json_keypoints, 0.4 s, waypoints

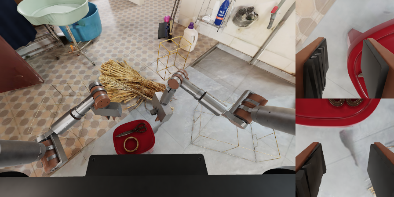R 495 -56 259, -9 23 -97, 94 34 -1, 36. L 495 212 252, 0 0 -100, -10 -100 0, 27. Base. Camera 155 -2 955, 56 -1 -83, -1 -100 0
{"right": {"points": [504.9, -83.4, 375.6, 468.3, -65.7, 259.3, 520.8, -46.9, 259.0]}, "left": {"points": [494.6, 211.5, 372.0, 492.6, 188.6, 251.9, 497.1, 235.4, 252.1]}, "base": [0.0, 0.0, 0.000]}

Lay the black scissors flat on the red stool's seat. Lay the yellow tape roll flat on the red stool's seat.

{"done": true}
